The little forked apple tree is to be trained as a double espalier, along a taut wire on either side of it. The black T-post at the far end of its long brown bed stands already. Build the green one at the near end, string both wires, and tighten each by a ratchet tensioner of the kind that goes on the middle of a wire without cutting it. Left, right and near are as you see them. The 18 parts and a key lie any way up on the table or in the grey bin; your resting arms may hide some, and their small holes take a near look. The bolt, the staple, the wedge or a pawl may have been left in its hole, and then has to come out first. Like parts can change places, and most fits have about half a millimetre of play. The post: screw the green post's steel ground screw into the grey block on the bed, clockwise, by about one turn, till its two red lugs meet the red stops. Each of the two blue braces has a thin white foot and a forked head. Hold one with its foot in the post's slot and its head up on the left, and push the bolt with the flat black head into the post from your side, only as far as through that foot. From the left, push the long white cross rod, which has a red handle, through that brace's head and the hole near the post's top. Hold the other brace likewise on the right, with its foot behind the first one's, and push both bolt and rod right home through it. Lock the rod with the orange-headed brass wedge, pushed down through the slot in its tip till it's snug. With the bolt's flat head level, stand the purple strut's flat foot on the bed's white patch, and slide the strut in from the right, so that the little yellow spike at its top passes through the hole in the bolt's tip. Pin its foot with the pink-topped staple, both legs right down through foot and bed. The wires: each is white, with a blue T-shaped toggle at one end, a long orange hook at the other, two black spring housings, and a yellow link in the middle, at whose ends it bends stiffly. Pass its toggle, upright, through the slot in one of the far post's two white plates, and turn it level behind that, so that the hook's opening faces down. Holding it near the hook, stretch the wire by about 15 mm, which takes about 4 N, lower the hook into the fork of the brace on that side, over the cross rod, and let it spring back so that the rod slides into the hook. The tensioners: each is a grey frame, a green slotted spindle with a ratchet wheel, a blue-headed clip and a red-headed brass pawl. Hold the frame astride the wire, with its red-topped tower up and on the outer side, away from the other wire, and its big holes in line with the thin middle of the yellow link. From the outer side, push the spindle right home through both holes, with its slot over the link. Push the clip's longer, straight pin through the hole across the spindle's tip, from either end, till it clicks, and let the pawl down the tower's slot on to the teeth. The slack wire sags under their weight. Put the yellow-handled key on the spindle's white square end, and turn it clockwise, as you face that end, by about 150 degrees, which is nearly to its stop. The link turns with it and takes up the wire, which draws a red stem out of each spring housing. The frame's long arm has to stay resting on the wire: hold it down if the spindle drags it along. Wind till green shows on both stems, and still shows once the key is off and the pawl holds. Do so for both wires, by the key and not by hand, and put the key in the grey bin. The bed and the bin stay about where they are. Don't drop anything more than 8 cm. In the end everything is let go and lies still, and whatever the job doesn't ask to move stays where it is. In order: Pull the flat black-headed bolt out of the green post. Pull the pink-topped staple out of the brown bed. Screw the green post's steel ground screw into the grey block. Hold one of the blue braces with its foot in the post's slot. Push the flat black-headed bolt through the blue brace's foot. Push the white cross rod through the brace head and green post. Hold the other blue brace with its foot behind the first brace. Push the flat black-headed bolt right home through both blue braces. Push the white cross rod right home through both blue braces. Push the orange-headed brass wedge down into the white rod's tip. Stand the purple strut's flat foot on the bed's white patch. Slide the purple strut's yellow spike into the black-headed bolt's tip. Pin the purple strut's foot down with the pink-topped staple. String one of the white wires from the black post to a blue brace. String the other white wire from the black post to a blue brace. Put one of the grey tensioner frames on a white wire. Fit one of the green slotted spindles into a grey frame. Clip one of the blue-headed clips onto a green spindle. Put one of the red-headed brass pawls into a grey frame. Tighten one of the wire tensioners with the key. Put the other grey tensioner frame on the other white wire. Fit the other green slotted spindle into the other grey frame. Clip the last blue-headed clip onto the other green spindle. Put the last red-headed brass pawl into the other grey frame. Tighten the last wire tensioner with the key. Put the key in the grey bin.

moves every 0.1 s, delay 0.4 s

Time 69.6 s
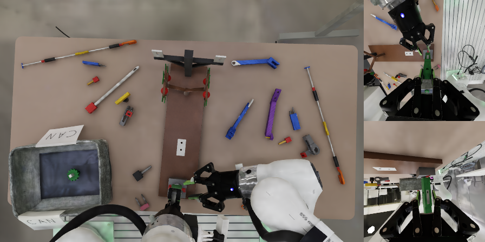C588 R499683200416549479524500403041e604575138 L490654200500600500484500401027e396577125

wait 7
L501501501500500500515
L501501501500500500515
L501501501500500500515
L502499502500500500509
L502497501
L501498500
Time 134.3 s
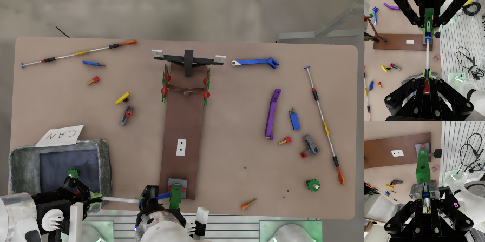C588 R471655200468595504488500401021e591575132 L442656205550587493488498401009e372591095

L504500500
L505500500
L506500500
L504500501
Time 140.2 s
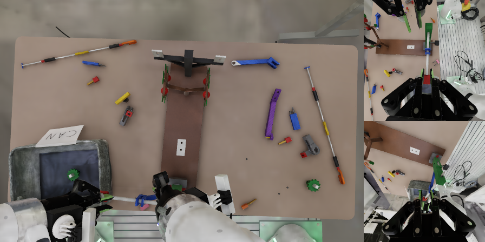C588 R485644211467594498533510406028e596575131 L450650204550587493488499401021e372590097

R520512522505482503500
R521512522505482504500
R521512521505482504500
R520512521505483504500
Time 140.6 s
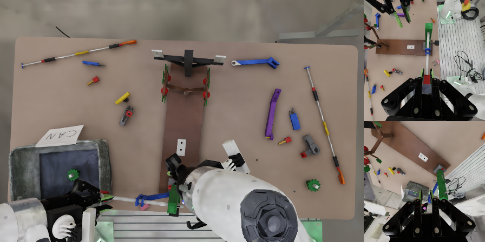C588 R495649221465593494560518422028e597575134 L450650204550587493488498401021e372590097

R520512523505483504500
R520512522506482504500
R520512522506483504500
R519511521506483504500
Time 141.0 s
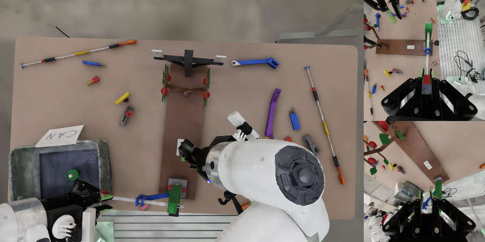C588 R503654229462592492575526439028e597575137 L450650204550587493488498401021e372590097

R519511522506483505500
R520511522507483505500
R521512522507483505500
R520511521507483505500
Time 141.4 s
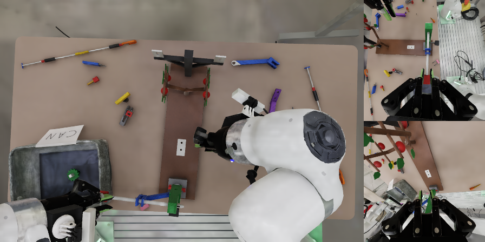C588 R512659238460591491587535464028e596576141 L450650204550587493488498401021e372590097

R519511522507484505500
R519511522508484505500
R520511521508484505500
R520511521508484506500
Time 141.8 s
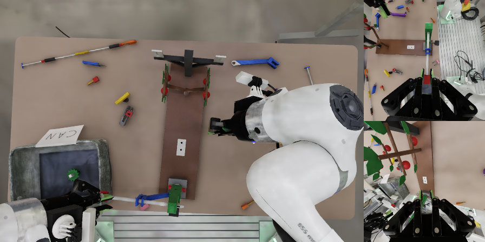C588 R521664247456589490590543492028e595576146 L450650204550587493488498401021e372590097

R520511522508484506500
R519511522509484506500
R519511521509485505500
R519511521509485505500
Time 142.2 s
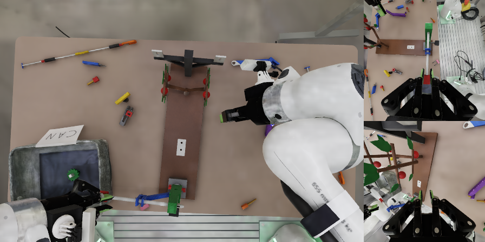C588 R531670257452587490584549522028e593578153 L450650204550587493488498401021e372590097

R520511521510485505500
R519511522510485506500
R519511522510485506500
R519511522510485506500
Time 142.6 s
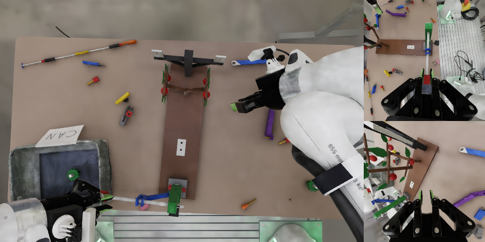C588 R538674265449585490574550545028e592580159 L450650204550587493488498401021e372590097

R519511522511486505500
R519511521512486505500
R519510521512486505500
R519511521511487505500
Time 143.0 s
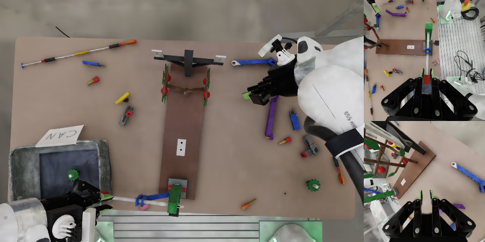C588 R547679274444583492558546568028e591583167 L450650204550587493488498401021e372590097

R519511522512487505500
R519511522512486505500
R518510522512487505500
R519511522513487504500
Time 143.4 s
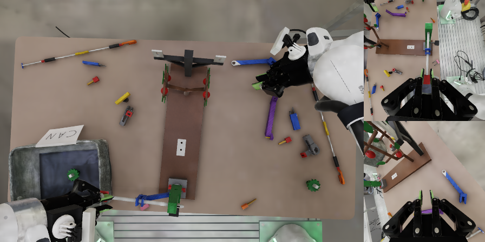C588 R556684282441580495539534585028e591587174 L450650204550587493488498401021e372590097

R518511521514487504500
R516511520513488504500
R514510519511490504500
R510508514508493503500
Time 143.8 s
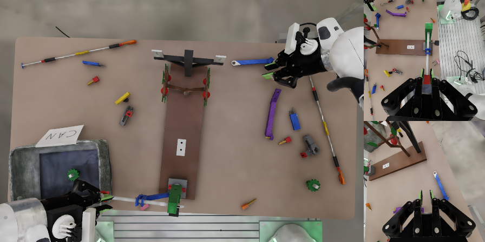C588 R564689292437578498519518597028e593592182 L450650204550587493488498401021e372590097

R505507510506495502500
R503507509505496501500
R503508509504496501500
R503507508504497501500
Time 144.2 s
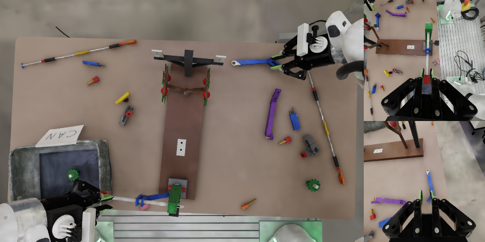C588 R571694299434575501504502600028e595596188 L450650204550587493488498401021e372590097

R502504505503498501500
R499503502
R496505501
R495506501
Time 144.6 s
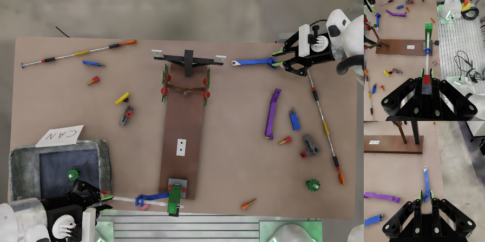C588 R572697302433575502498495600028e596599191 L450650204550587493488498401021e372590097

R496505501
R498502501
hold
hold
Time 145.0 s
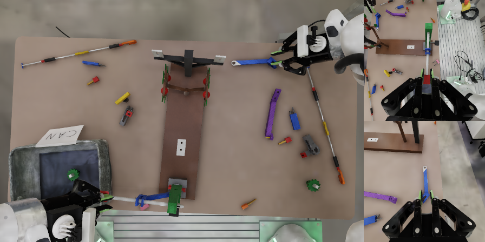C588 R571699302433574502497494600028e596600192 L450650204550587493488498401021e372590097

hold
R495506501
R490512501499501501500
R486518501
R486518501
R490510501
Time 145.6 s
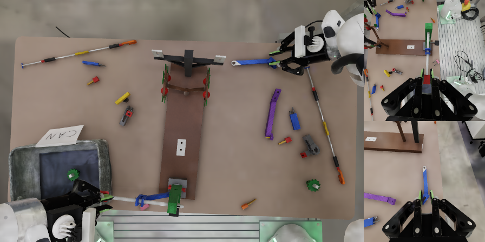C588 R569700303433574502497494600028e595602194 L450650204550587493488498401021e372590097

R493506500
R498502500500500500472
R500501500500500500472
R500500500500500500475
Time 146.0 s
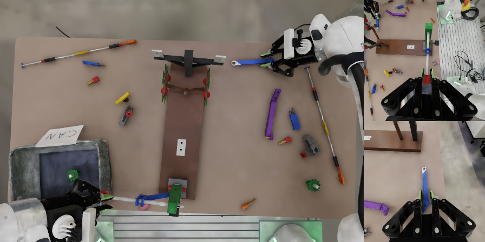C588 R564707303433574502498495600028e594603195 L450650204550587493488498401021e372590097

R500500500500500500485
R500500500500500500486
R500500500500500500486
hold
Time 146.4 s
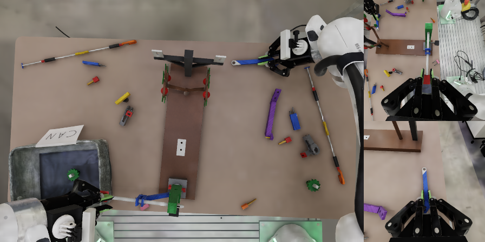C588 R564707303433574502498495600014e594604195 L450650204550587493488498401021e372590097

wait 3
R500495500
R500490500
R500483500
R501481498
R501481498
R501482498
R500489498
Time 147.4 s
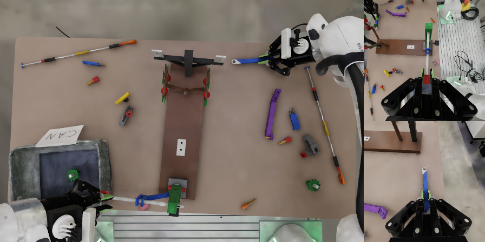C588 R563704304433574503498494600014e594603194 L450650204550587493488498401021e372590097

R500496499
R501501499
R500501499
hold
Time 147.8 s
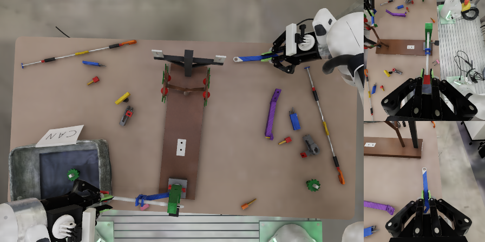C588 R564697304433574503498494600014e595600193 L450650204550587493488498401021e372590097

hold
R496496489496502498490
R493492480492504496490
R489487470489506495490
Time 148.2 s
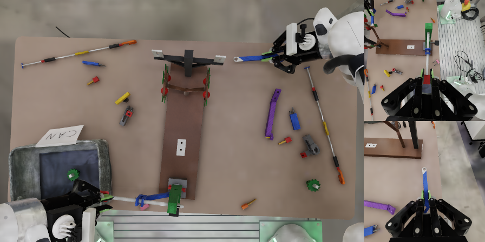C588 R564697303433574502498495600014e594599191 L450650204550587493488498401021e372590097

R489486468488507495490
R494492476491505496490
R493492477491505496490
R491491473489507495490
R491490473491505495490
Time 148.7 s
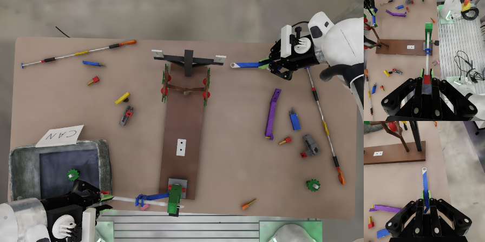C588 R559693293436577496506510599014e593595186 L450650204550587493488498401021e372590097

R491488473491505495490
R492490472488507495490
R492492474490505496490
R490489474491505496490
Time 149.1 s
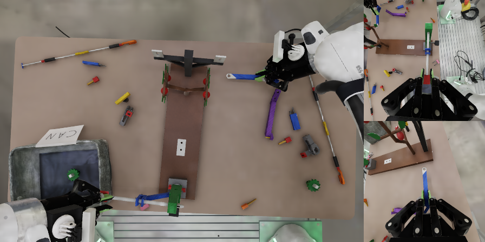C588 R555689283441580490514523596014e592590180 L450650204550587493488498401021e372590097

R491489470489507495490
R492490473490505495490
R491489474491505496490
R491491471488507496490
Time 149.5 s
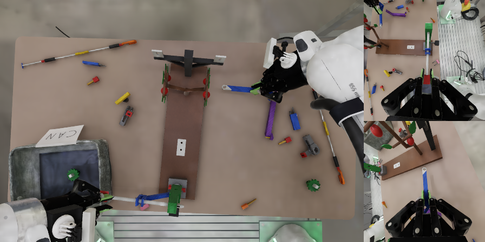C588 R551685273444581483524536590014e591586173 L450650204550587493488498401021e372590097

R492492474490506496490
R490490473491505495490
R490491470489506495490
R491493473490505496490
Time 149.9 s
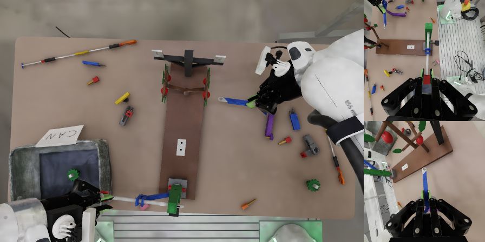C588 R547681261447580474535549580014e592583168 L450650204550587493488498401021e372590097

R491492474491506496490
R490492470489507495490
R490493472491505496490
R490493473491505496490
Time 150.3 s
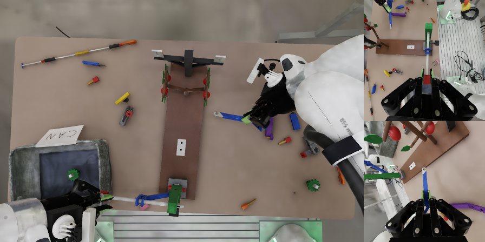C588 R541676249449579465545559567014e592580162 L450650204550587493488498401021e372590097

R491494471488506495490
R490495473490505496490
R489494473491506496490
R489494469489507496490
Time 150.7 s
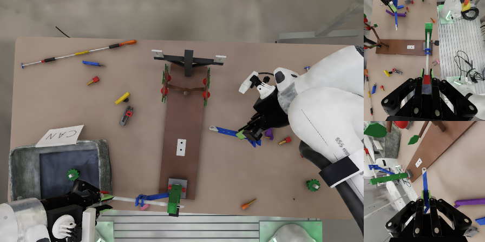C588 R538674240451577459553564555014e593579158 L450650204550587493488498401021e372590097

R490495472490505497490
R489495474491506497490
R488494471489507496490
R490494472490506496490
